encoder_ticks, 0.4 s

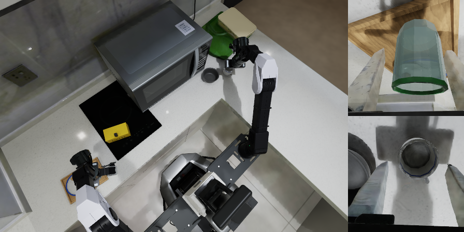R joints -35 139 -110 41 -2 4, 409 -612 68, 28 -22 -93, -63 -78 -1, 68. L joints -3 138 -97 42 14 117, 431 366 40, 17 29 -94, -87 49 -1, 68. Camera 164 69 926, 26 -23 -94, -66 -75 0
1650,3631,792,2518,2027,2096,68,2011,3617,941,2524,2212,3379,68

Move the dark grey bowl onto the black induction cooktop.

1655,3543,953,2415,2094,2101,42,2003,3594,892,2601,2213,3371,68
